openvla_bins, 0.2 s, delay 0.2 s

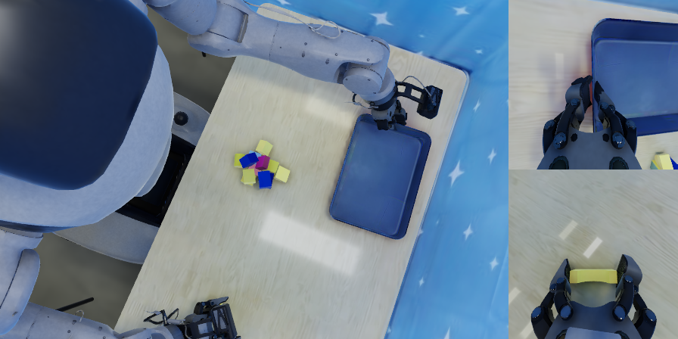R -53 341 1042, 73 -11 67, 28 95 -15, 85. L 340 -108 1111, 46 41 79, -31 90 -29, 2. Camera 1103, 0 -16 -99

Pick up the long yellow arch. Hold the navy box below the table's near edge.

128 125 112 128 128 128 94 128 124 102 128 127 128 0
